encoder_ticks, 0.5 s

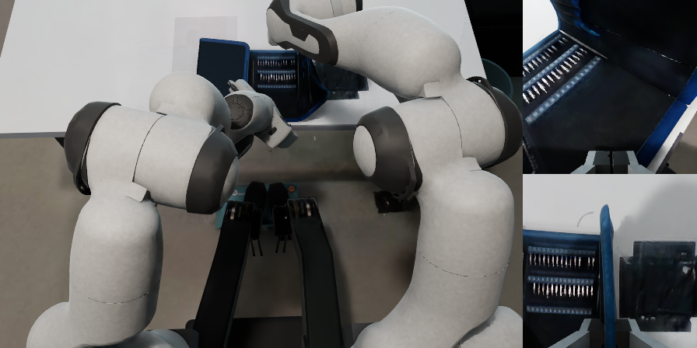R joints 7 38 6 -86 -5 122 58, 695 -111 122, -1 -1 -100, 2 -100 1, 7. L joints -24 35 6 -125 29 196 45, 577 -13 21, 49 -27 -83, -72 -66 -21, 2. Camera -18 29 986, 40 -1 -91, -3 -100 0
2130,2476,2112,1073,1991,3440,2708,7,1773,2449,2115,623,2383,4283,2560,2

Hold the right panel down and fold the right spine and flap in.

2195,2512,2076,1156,1921,3362,2774,1,1766,2495,2119,646,2372,4285,2558,0
